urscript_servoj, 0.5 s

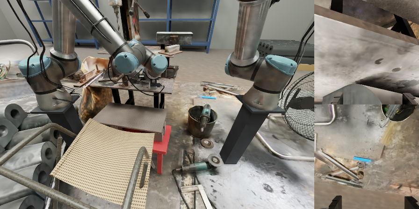R joints 46 -126 110 -96 -71 -41, 379 -607 416, 48 0 -88, 0 100 0, 88. L joints -11 -63 112 -105 -46 -127, 232 71 33, 76 27 -59, -25 96 11, 83. Camera -560 -1 379, 82 0 -57, 0 -100 0
servoj([0.7984, -2.1967, 1.9249, -1.6727, -1.2330, -0.7125]) # right
rq_move(0) # right
servoj([-0.1938, -1.0956, 1.9613, -1.8267, -0.8016, -2.2155]) # left
rq_move(14) # left

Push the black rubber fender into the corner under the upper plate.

servoj([-0.1166, -1.0237, 1.8224, -1.7533, -0.8059, -2.2349]) # left
rq_move(18) # left
